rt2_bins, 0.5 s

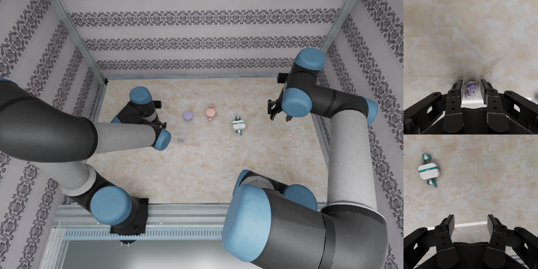R 327 -301 228, 0 0 -100, -11 -99 0, 50. L 378 236 25, 0 0 -100, -3 -100 0, 27. Camera -155 -2 951, 49 1 -87, 0 -100 -2

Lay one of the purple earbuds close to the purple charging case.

0 128 128 128 128 128 128 106 128 128 132 128 128 128 255
